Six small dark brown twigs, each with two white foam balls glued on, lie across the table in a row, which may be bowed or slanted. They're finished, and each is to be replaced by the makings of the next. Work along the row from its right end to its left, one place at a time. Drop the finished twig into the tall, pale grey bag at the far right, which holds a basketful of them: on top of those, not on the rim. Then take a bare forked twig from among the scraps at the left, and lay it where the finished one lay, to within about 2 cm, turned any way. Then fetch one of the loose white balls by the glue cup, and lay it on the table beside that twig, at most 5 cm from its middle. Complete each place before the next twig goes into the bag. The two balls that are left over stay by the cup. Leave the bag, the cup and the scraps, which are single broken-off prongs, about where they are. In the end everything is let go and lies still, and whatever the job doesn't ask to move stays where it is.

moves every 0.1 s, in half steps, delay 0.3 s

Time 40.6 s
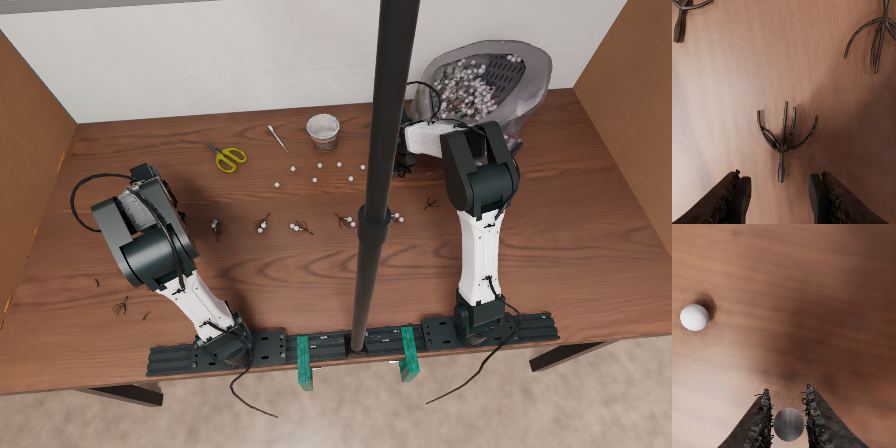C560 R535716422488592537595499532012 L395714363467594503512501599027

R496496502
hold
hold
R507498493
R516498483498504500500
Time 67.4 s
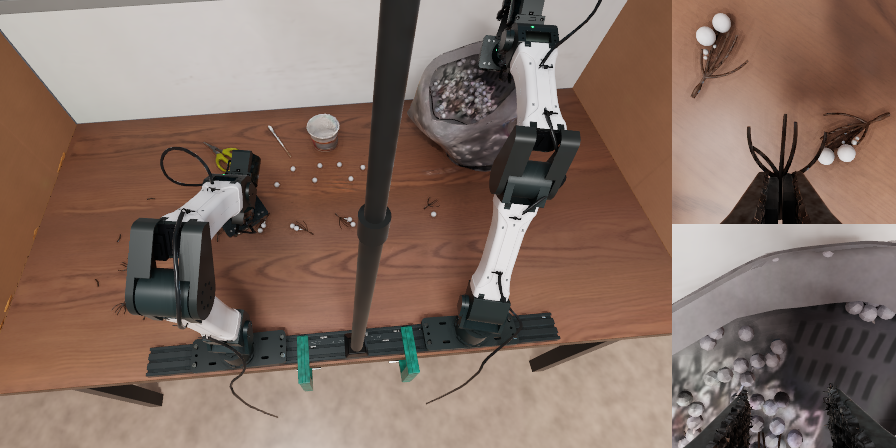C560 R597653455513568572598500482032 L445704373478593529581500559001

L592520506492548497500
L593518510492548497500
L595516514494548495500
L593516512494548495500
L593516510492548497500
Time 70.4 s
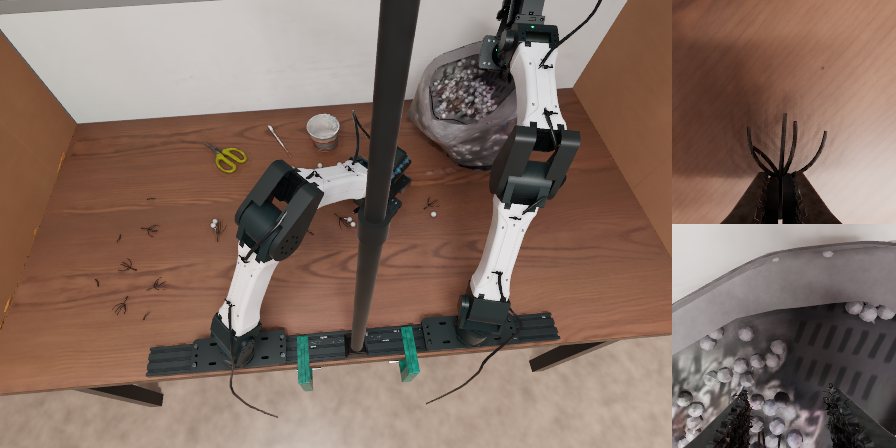C560 R597653455513568572598500482032 L531714386522594527573503432001

L513540491492504497500
L513532491492504497500
L509528491492504497500
L509530491492504497500
L509530491492504497500
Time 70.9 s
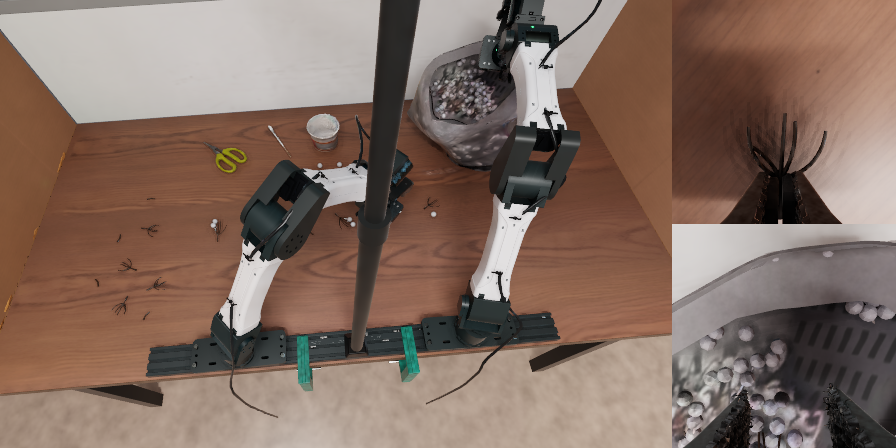C560 R597653455513568572598500482032 L532717386522594526573503431001

L509530489492504499500
L505526488492504499500
L505514492
L504504496
hold
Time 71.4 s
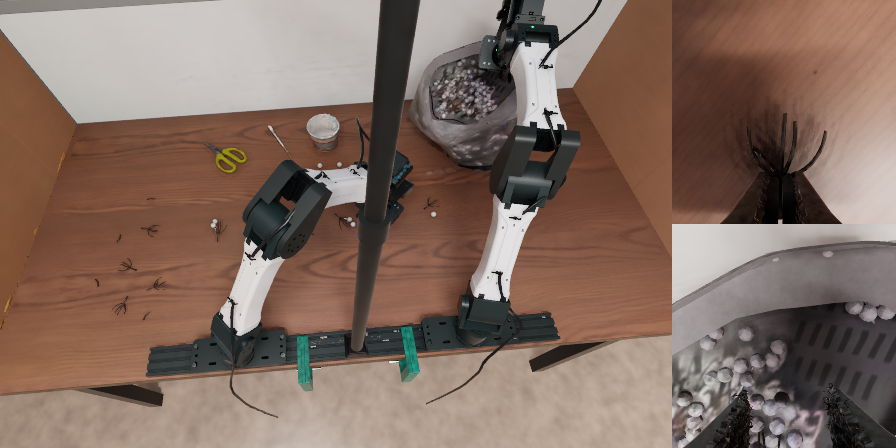C560 R597653455513568572598500482032 L532719385522594525572501431001

hold
hold
hold
L498502500500500502527
L498502500500500502527
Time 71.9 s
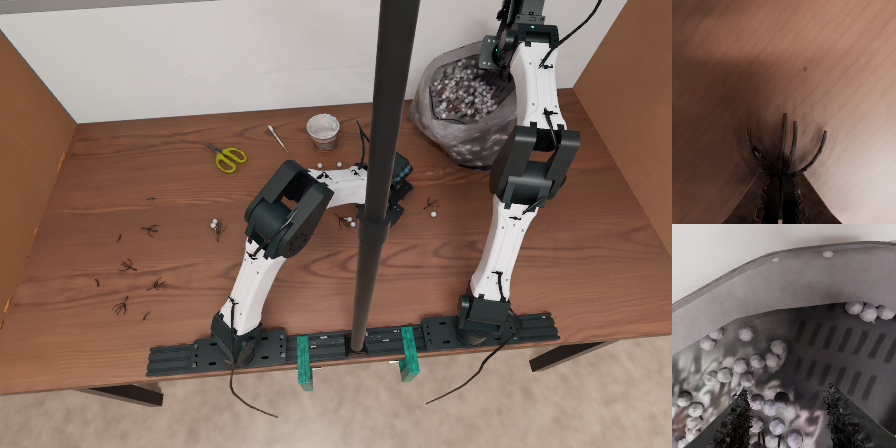C560 R597653455513568572598500482032 L533720384523595523572499430001

L498502500500500502515
hold
hold
hold
L500494502
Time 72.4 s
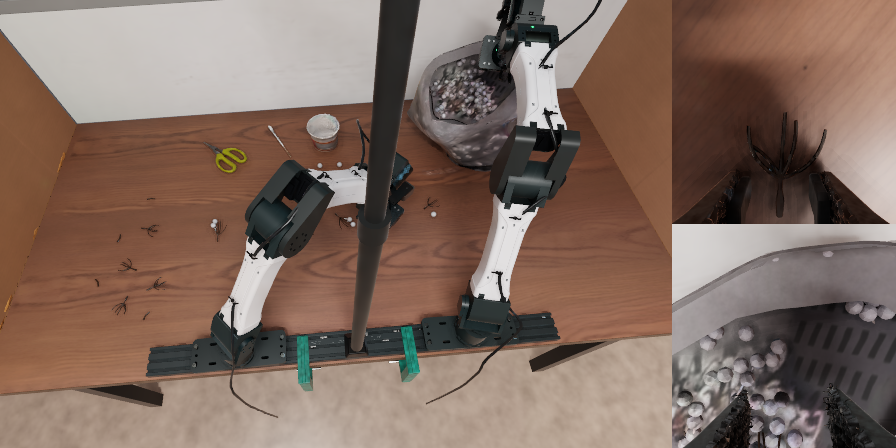C560 R597653455513568572598500482032 L533721384523595523571499430027

L502490502
L502478502
L504468502
L502448504
L499428508
L475424506505490494500
L453418504509482493500
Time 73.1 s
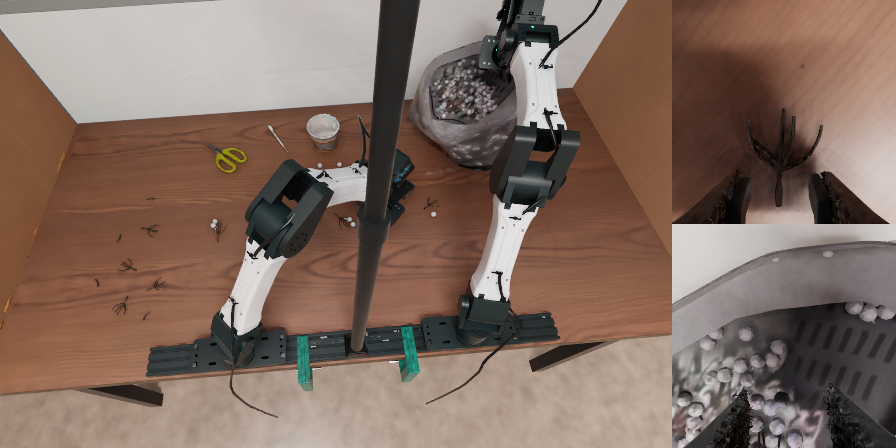C560 R597653455513568572598500482032 L533719384521595521571499430027

L430428496509474493500
L409452490505466494500
R486500497 L399476489504460498500
R474502494498496500500 L399484489504458500500
R455502486496492502500 L399482489504458500500
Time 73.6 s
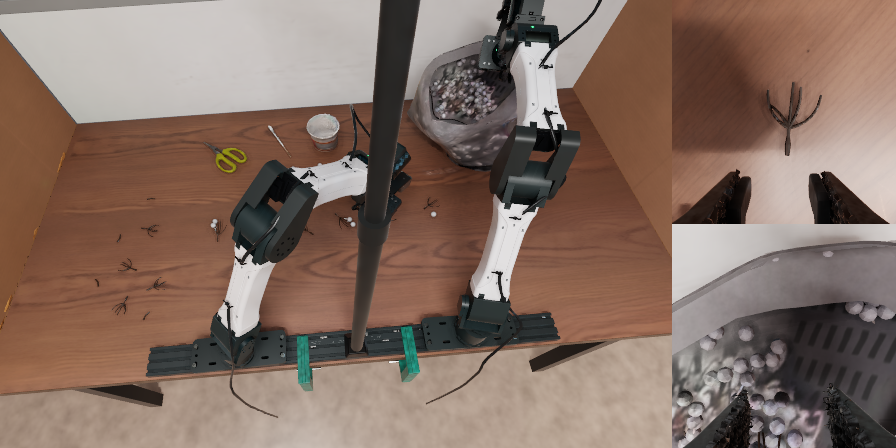C560 R597653455513568572598500482032 L528709382522595522574499433027

R441500481494490501500 L398478491506458499500
R428494472492486501500 L398478491508458499500
R419482467494486499500 L399482489506458499500
R415476464496484500500 L401484487506458499500
R415474464496484500500 L399486487506458499500
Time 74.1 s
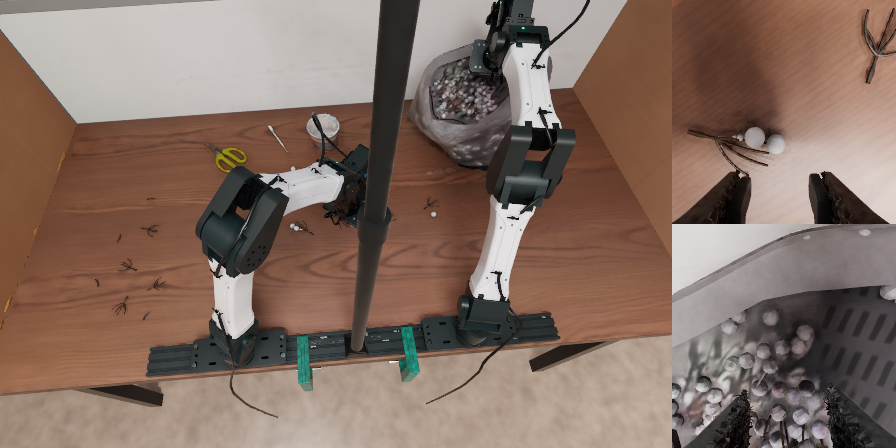C560 R590656454510571569599500486032 L510709379516596525587499451027

R417478463496484500500 L399486485506458501500
R419482465496484500500 L399486485506460501500
R419486465496486500500 L399488485506460501500
R419490463494486499500 L399490481506460501500
R421498463494486499500 L399492481506460501500
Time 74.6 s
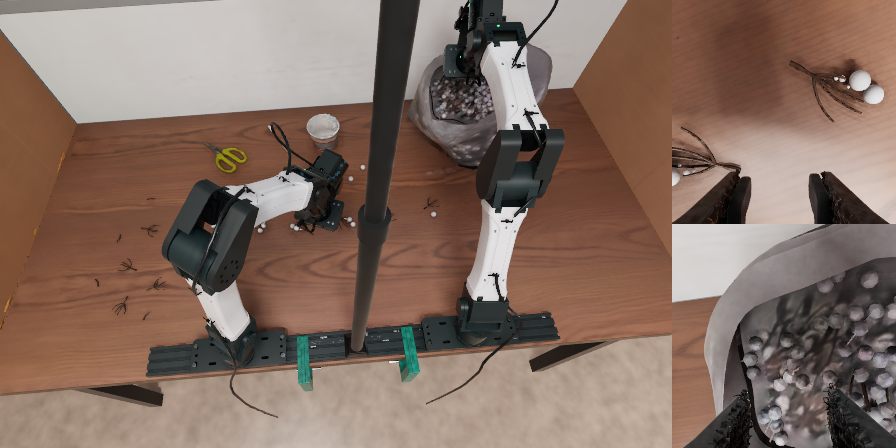C560 R572656449501576565600500499032 L492708376509595528596499472027

R423502465494486499500 L399492479506460503500
R425508463494488499500 L399492479506460503500
R427512464494488499500 L400494477506462503500
R429518464494488499500 L400496475504462502500
R433522466494488499500 L400498471502462502500
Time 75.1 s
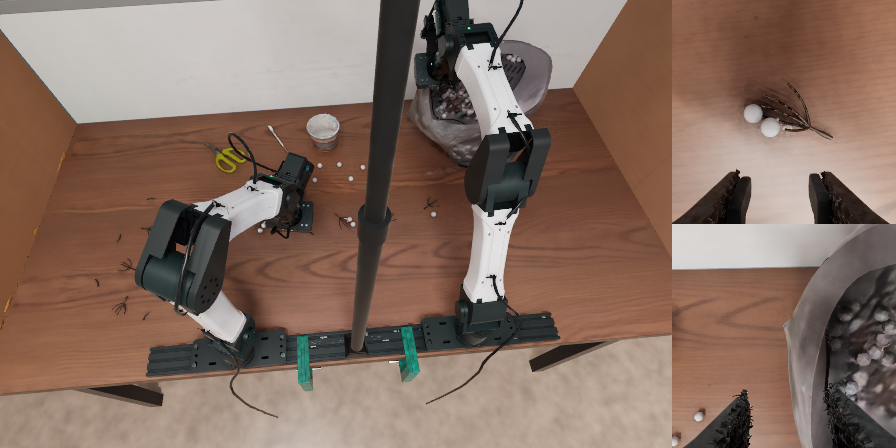C560 R555658444494580560599499512032 L475707373503595531600499495027

R435524468494488499500 L402498469502462504500
R436526472496486500500 L402500467502462504500
R436530472496486500500 L402500467502464504500
R434538472494486499500 L403502465500464504500
R434540472492486499500 L405502466500464504500
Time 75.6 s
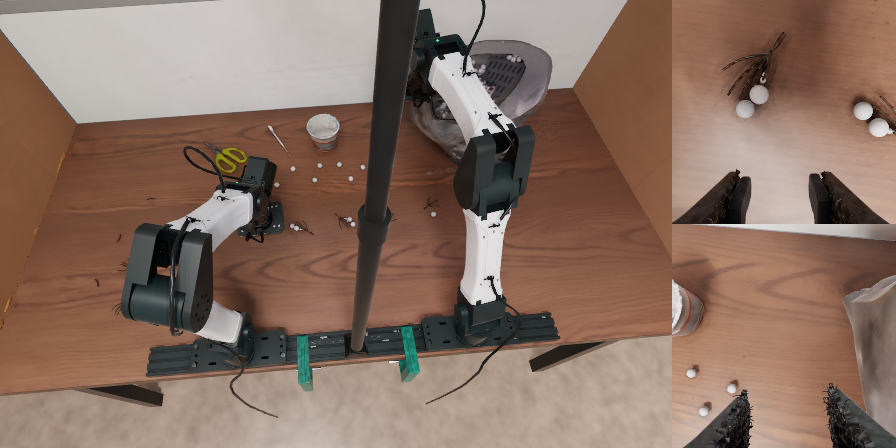C560 R539666438488584553597499523032 L457706370496595532598498518027

R432544474492486497500 L407502464500466504500
R434556474490486497500 L409502462500468504500
R432570476488484495500 L411502462500468502500
R434580476484484495500 L413502462500470502500
R434580474484484495500 L415502462500470502500
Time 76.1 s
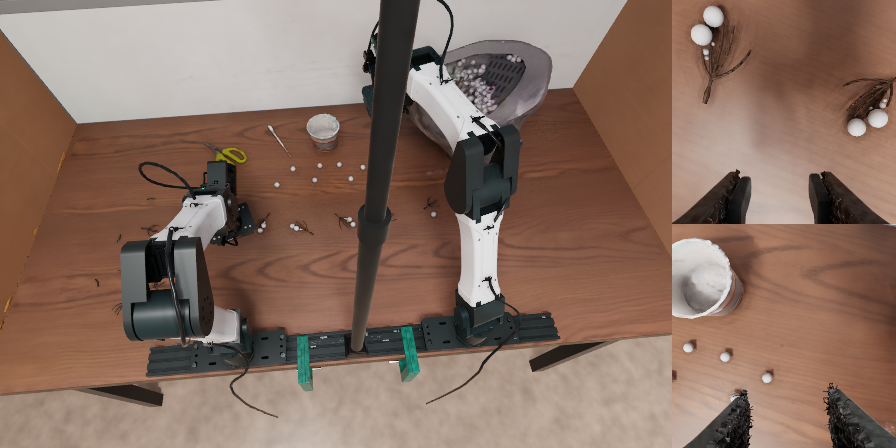C560 R525671433483586549594499534032 L438706367488595530591499542027

R434576476486484495500 L419504465500472500500
R432570476488484495500 L420502469500470500500
R430566476490484495500 L420502475500470500500
R427562480490482495500 L417498481502470500500
R427554482492482495500 L413494486504470502500
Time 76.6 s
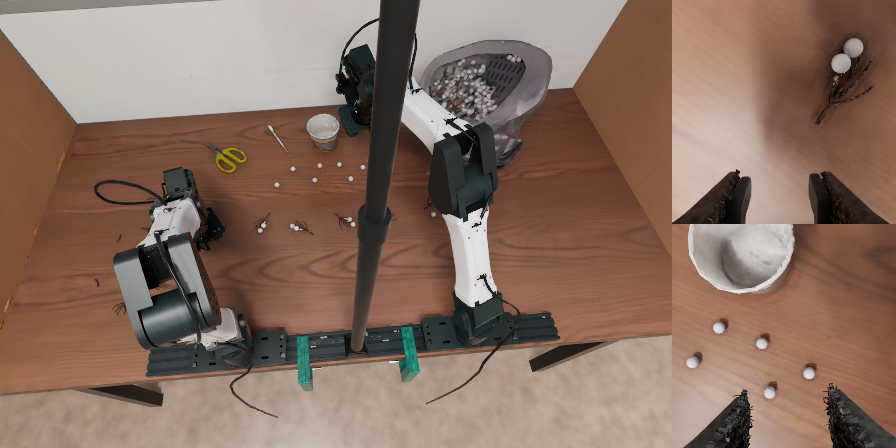C560 R512683428482590540590499543032 L419706361480595525579500561027

R427552484494482497500 L411492486506470503500
R429552480492482495500 L413496484504470502500
R429554480492482495500 L413498482504470502500
R435562482492482495500 L413502484504470502500
R441568483492482495500 L413506482504468502500
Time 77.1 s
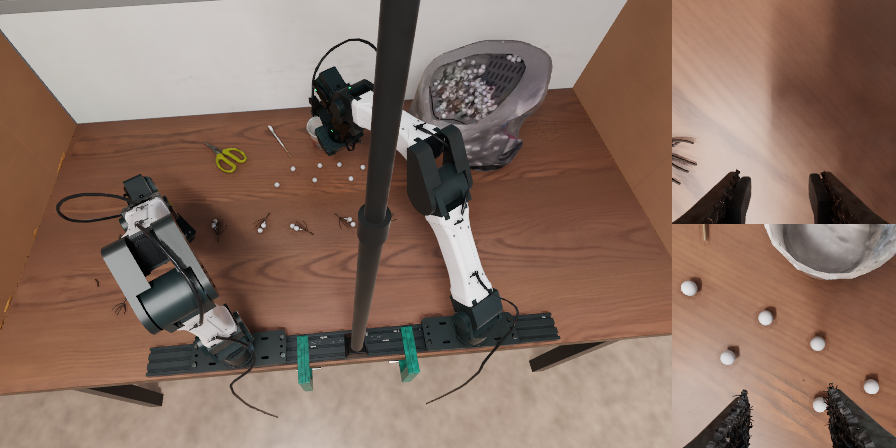C560 R498696423481593532585499553033 L402707357475595519564501577027

R459572486494488497500 L421510483504470502500
R471570489496492500500 L431512484504472502500
R481562492 L443508485504474502500
R493554485494496497500 L461502489504480502500
R497558484492498497500 L465500491504482502500
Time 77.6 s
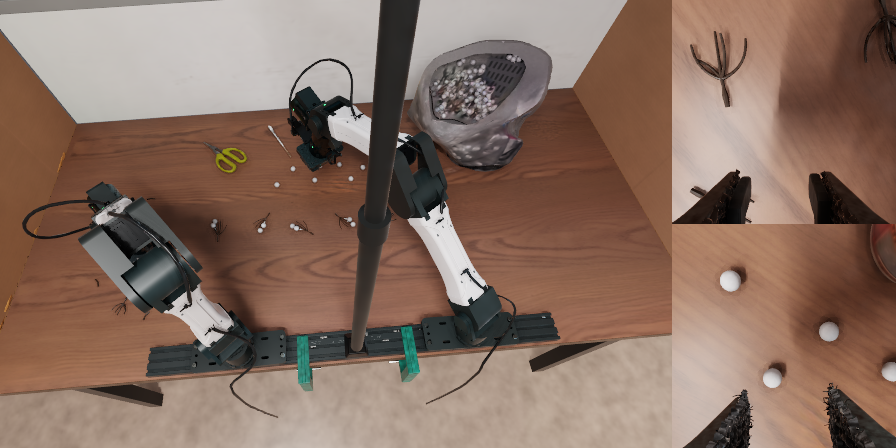C560 R486707420481594527579498561033 L386710354472595514548501588027

R497556486494498497500 L465500491504484504500
R499554486494498497500 L463502491502484504500
R501554484492498497500 L469502489502484502500
R501550484492498497500 L471500489502484504500
R499548486492498497500 L471500487502484504500
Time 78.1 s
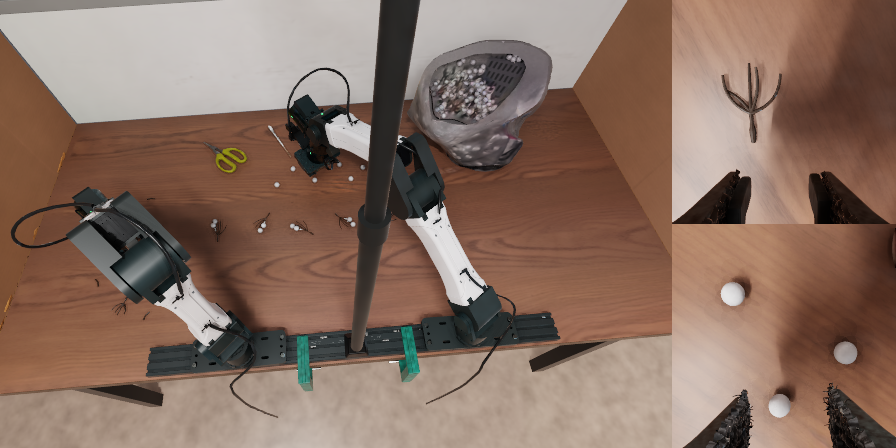C560 R485713421480594529579498561032 L379712353472595513540500591027

R499548486492498497500 L471500487502486504500
R499548486494498497500 L469500487502486504500
R499542486494498497500 L475498488500488504500
R501536484494498497500 L481494490500490504500
R499530484494498497500 L485494491500490504500
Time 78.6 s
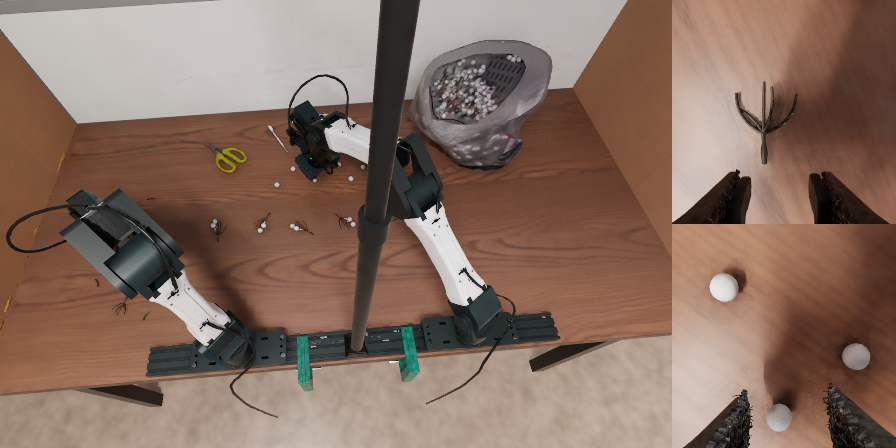C560 R485717421480594528579498561033 L376714352472595512536499593027

R501528484494498497500 L487494489500492504500
R499526486494498497500 L489494489500492504500
R499526486494498497500 L489496487500492504500
R499522488 L491496489500492504500
R501518490 L493496493500494504500
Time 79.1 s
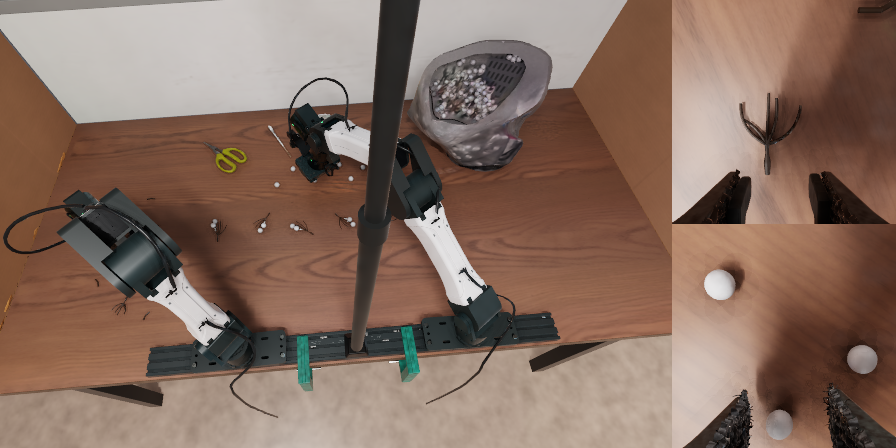C560 R485719421480594528579498562033 L375714352471595511534499594027

R500510496 L496496496
L498496498
hold
hold
hold
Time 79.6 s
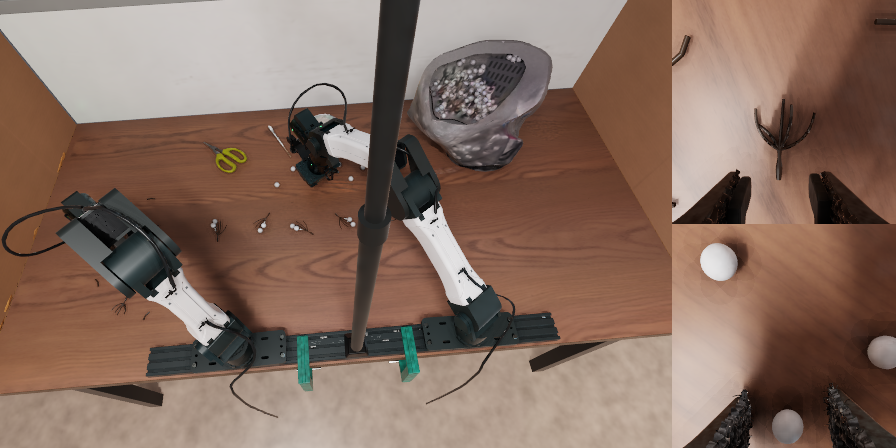C560 R485722419481595525578499562033 L373714351469595510531500595027

R500498502500500500477
R500498502500500500477
R500498502500500500489
hold
hold
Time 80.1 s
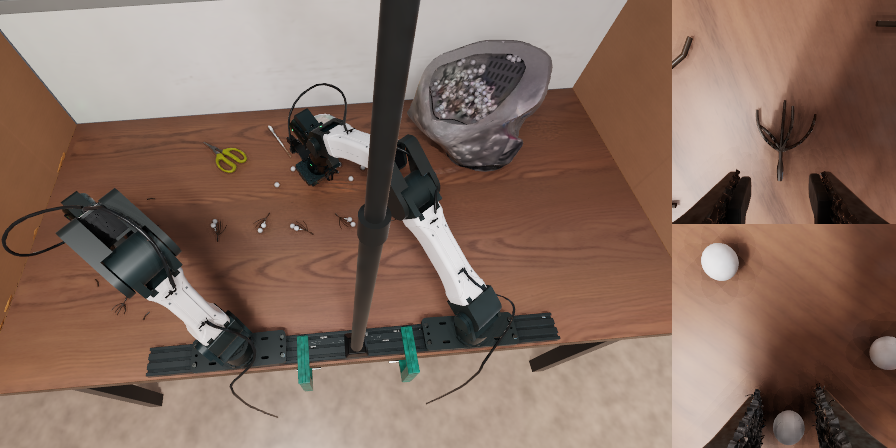C560 R485722419481595525578499562017 L373714351469595510531500595027

hold
R498494502
R498488504
R498476504
R497466506 L502502498
R504446502 L502502498
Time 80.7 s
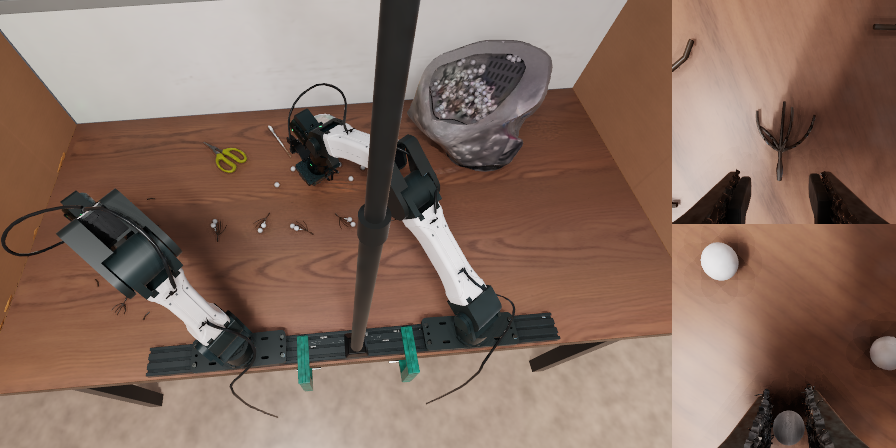C560 R485722419481595525578499562012 L373713351469594510531500595027

R512434497506500505500 L502502500
R512438497506500505500
R508438501508500505500
R504444504508500505500
R506452505506500505500
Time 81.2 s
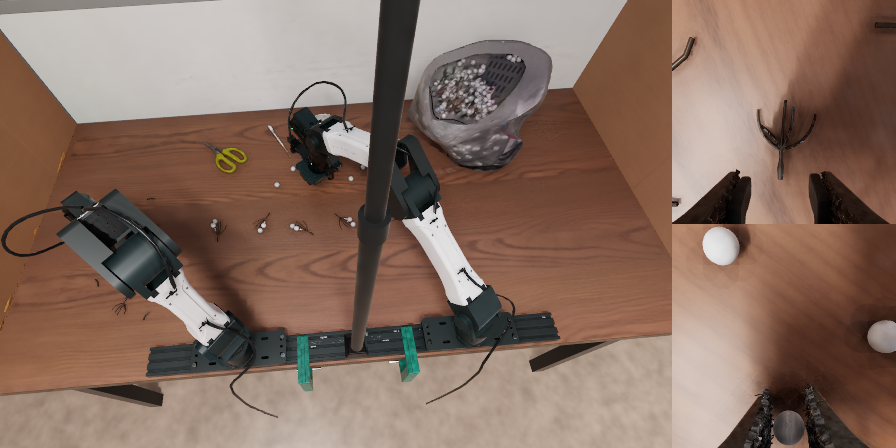C560 R486721417483596522578499562012 L373713351469594510531500595027

R506454505506500505500
R506454505506500505500
R504458504506500505500
R502470504
R502490500
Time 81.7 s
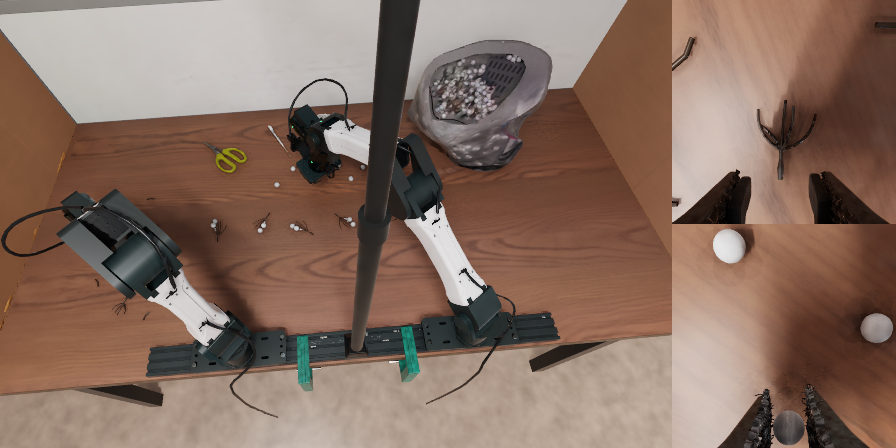C560 R486718417482596523578499563012 L373713351469595510531500595027

R504506498
R504508498
R502504502
R502502502
hold
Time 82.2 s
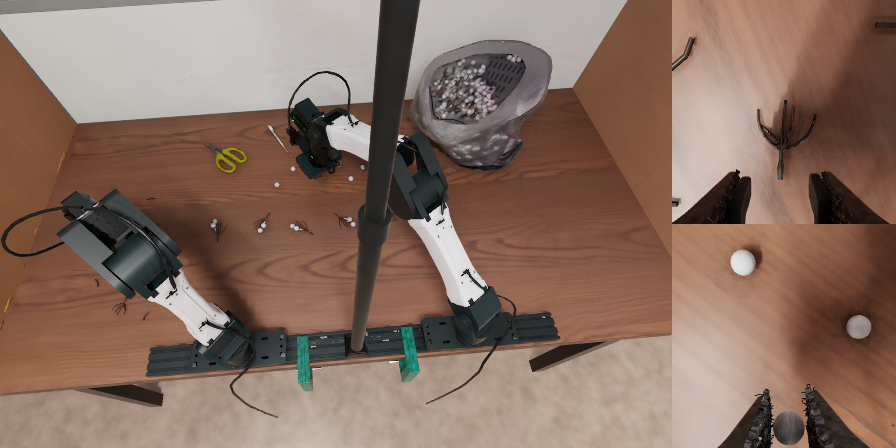C560 R486713417480595525578499563012 L373713351469595510530500595027

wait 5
R508498495
R519496488500502500500
R534490477500506500500
R540474473504508502500
R551464468506510503500
R559466463506512503500
R568476460504512502500
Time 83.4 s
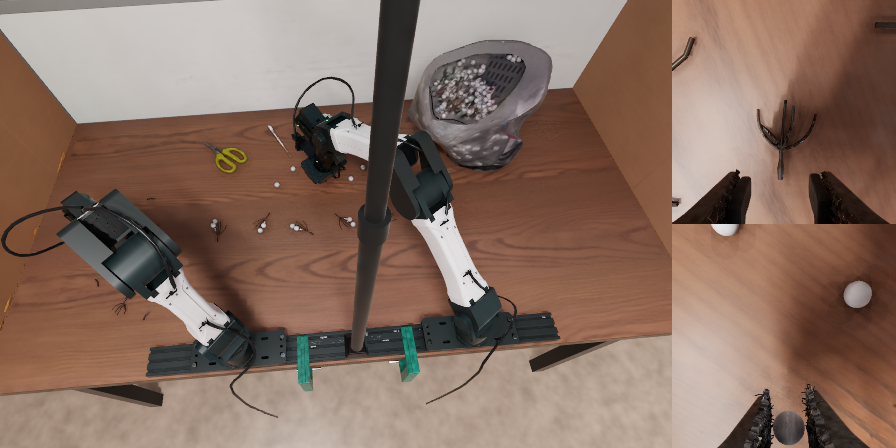C560 R490715414482596523578499562012 L373713351469595510530500595027

R570486458502514500500
R572492458502514500500
R570494458502514500500
R570496456502514500500
R570496458502514500500
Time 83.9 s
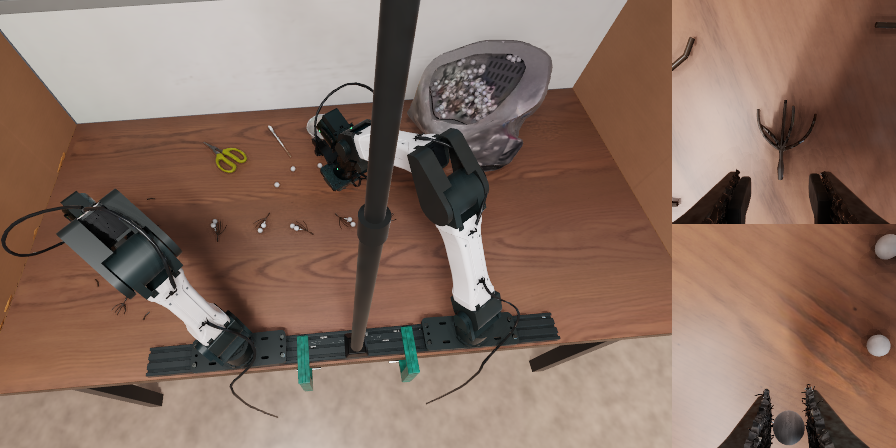C560 R503710405482595525582500558012 L373713351469595510530500595027

R570496456502514500500
R570498458504514500500
R570498458504514500500
R570500456502514498500
R570504456502514498500
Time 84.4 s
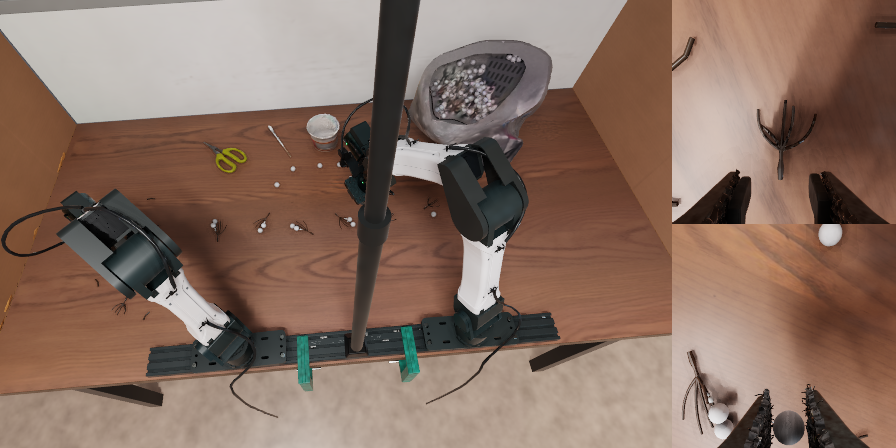C560 R518710394484595527585500552012 L373713351469595510530500595027

R568508458502514500500
R546506474502510500500
R536520481502508500500
R527532484
R532540477
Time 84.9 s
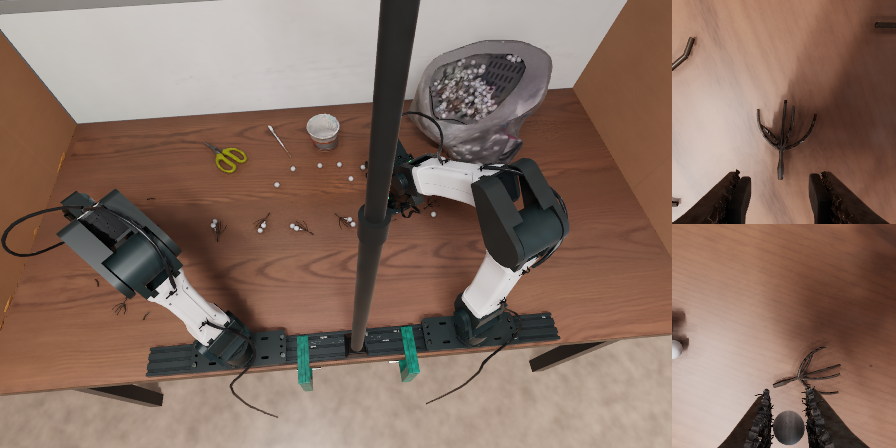C560 R533710385486595528589500545012 L373713351469594510530500595027

R522526482
R511522489
R504522496
R506526495
R507528493
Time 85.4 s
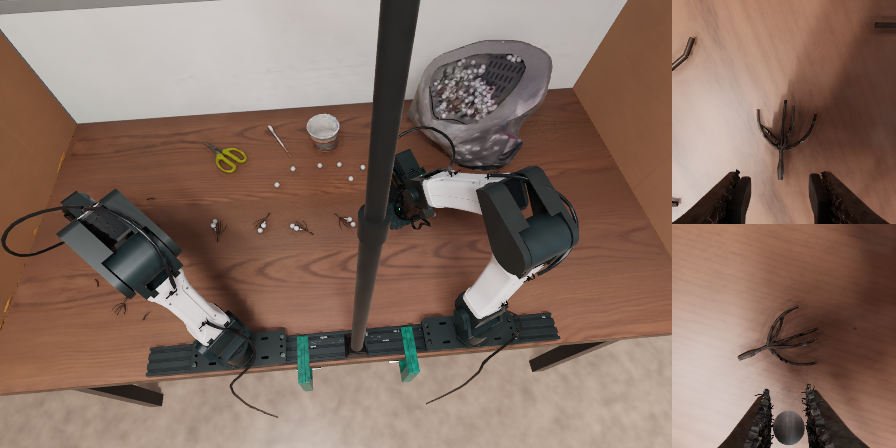C560 R539715381487595529591500542012 L373713351469594510530500595027

R507530491
R507532491
R509534489494500495500
R509536489494500495500
R507530491494500497500
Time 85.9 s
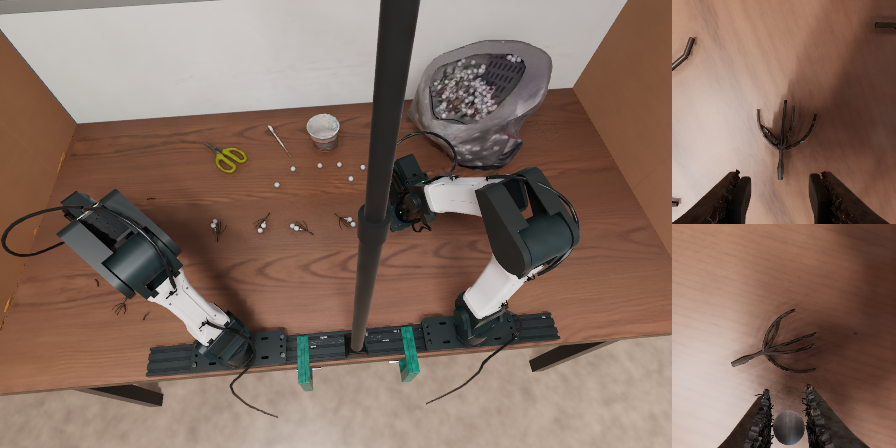C560 R539717382485594532591500542012 L373713351469594510530500595027

R507524491494500495500
R505520492494500497500
R503518492
R503518492
R503518492
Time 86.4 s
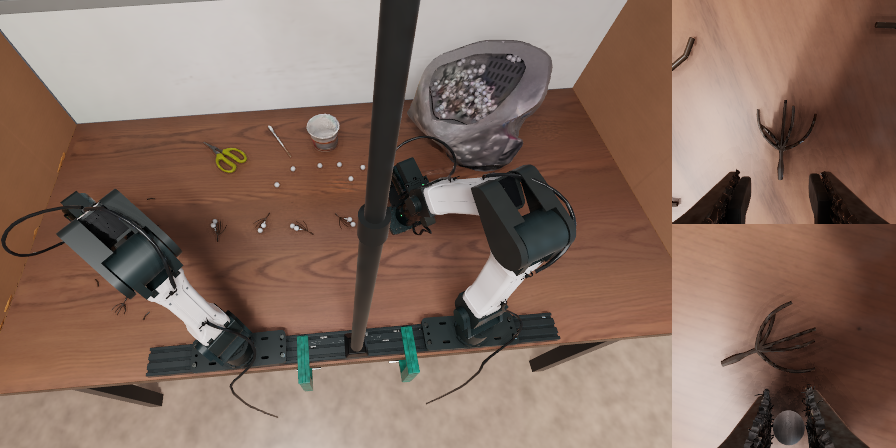C560 R540720381486594532591500542012 L373713351469594510530500595027

R503514494
R502508496
R500504498
hold
hold
R500500500500500500515
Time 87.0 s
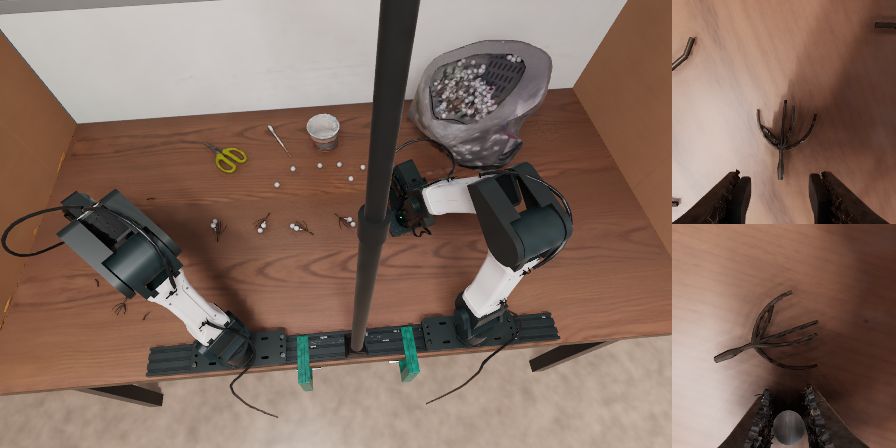C560 R540722380487595530591500542012 L373713351469594510530500595027

R500500500500500500515
R500500500500500500509
hold
hold
hold
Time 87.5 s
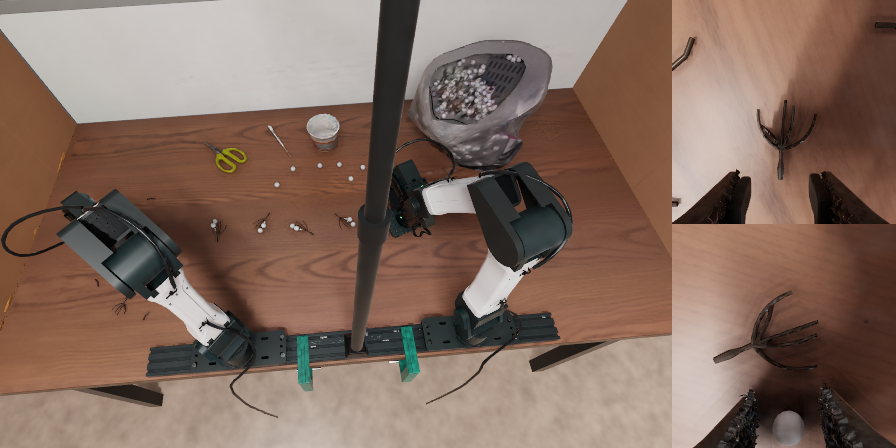C560 R540722380487595530591500542027 L373713351469594510530500595027

R500496500
R500494500
R498482502
R498472504
R491452511
R482436521
R457424536510494503500
R436422545510490503500
R418440539506486501500
R415464535500484498500
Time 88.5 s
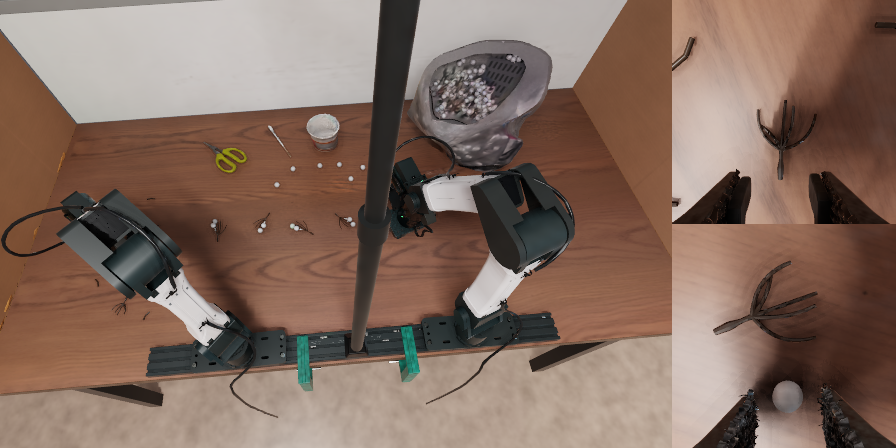C560 R541719378489597524591500542027 L373713351469594510530500595027

R416486525496484496500
R416490525496484496500
R414486525496482496500
R414486525496482496500
R418486525498482496500
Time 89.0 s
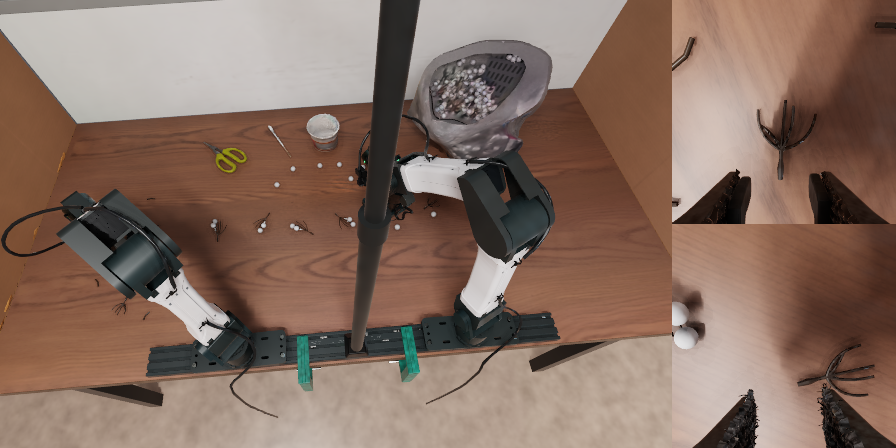C560 R527713383488597520585500553027 L373713351469594510530500595027

R426488522500484498500
R436486519500486498500
R455486512502490498500
R459486512502490500500
R463486511502490500500
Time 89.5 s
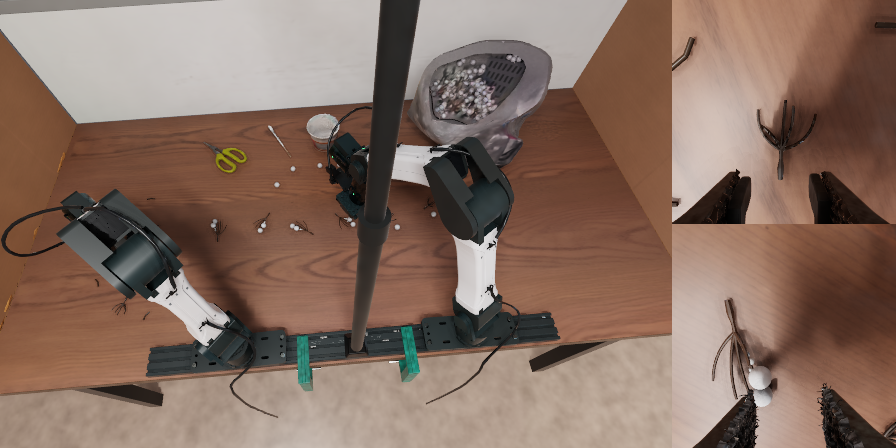C560 R513714386490599512579500561027 L373713351469594510530500595027

R461486511502490500500
R463488507502492500500
R463486507502492500500
R465486507502492500500
R465488507502492500500
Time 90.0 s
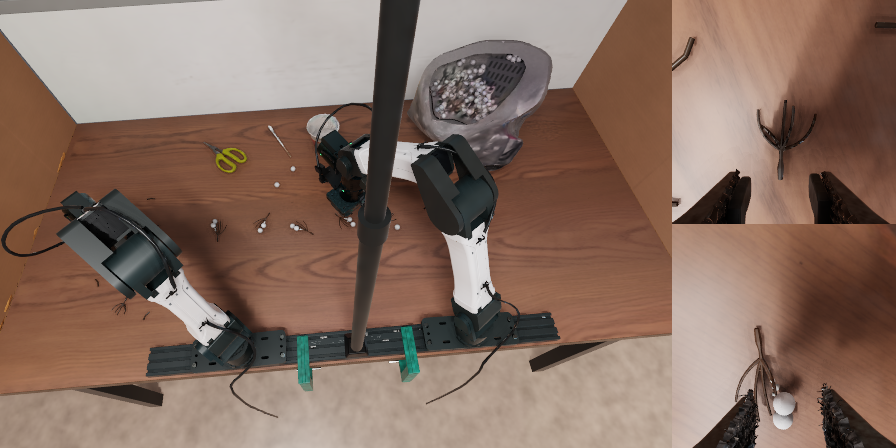C560 R508714387492599510576500565027 L373713351469594510530500595027

R467488507502492500500
R473488506502494500500
R478486504
R482486504
R482486504
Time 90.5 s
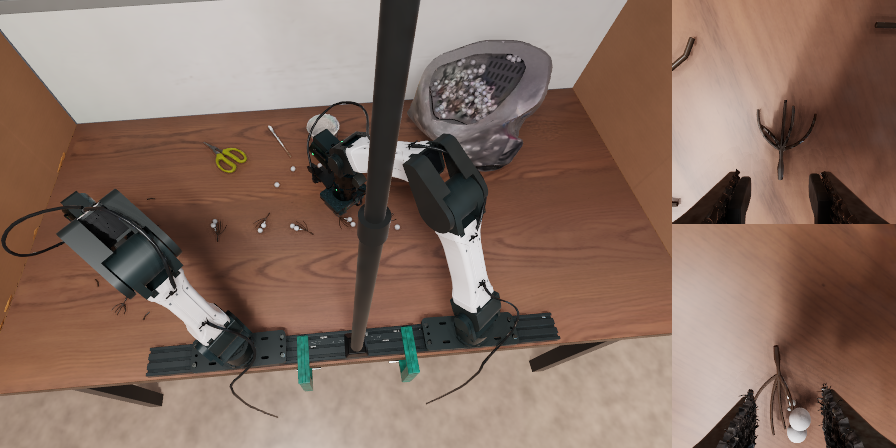C560 R504714388492599509574500567027 L373713351469594510530500595027

R482486502
R482486502
R486490503
R494494503
hold
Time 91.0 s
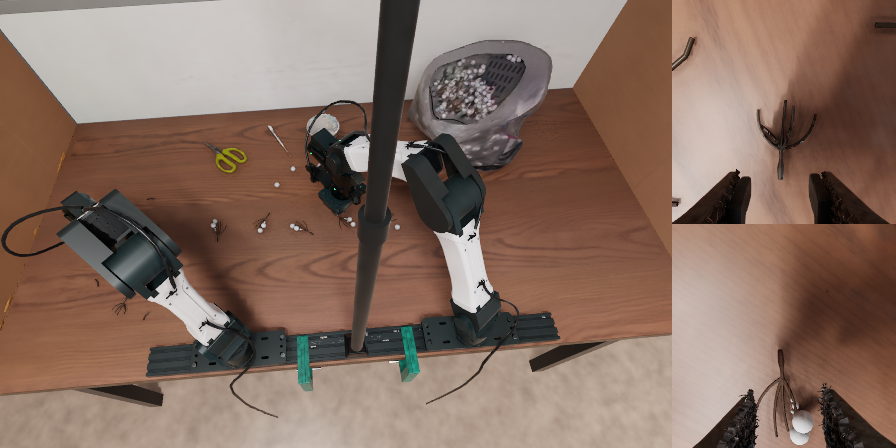C560 R503714388492599509573500568027 L373713351469594510530500595027

hold
hold
R498516504500502500500
R495528508500506500500
R493536509500506500500
R493532509500508500500
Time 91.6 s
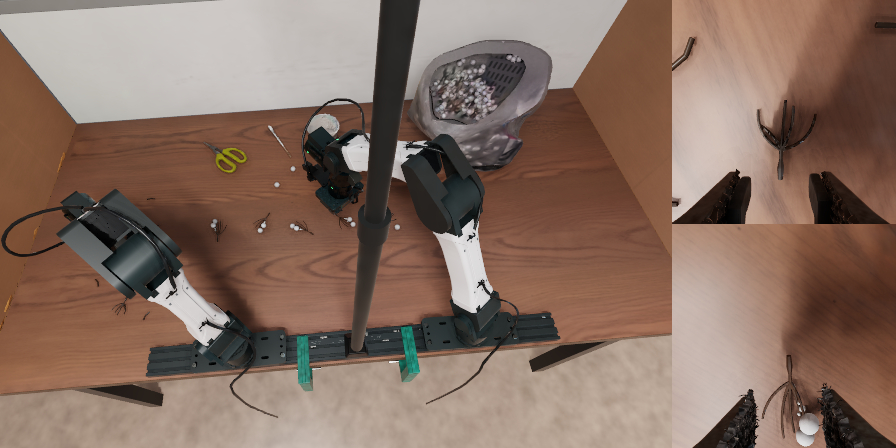C560 R501713388492599509573500569027 L373713351469594510530500595027

R495526506502508500500
R498520504502506502500
R500518502
R504524496
R509530493496504498500
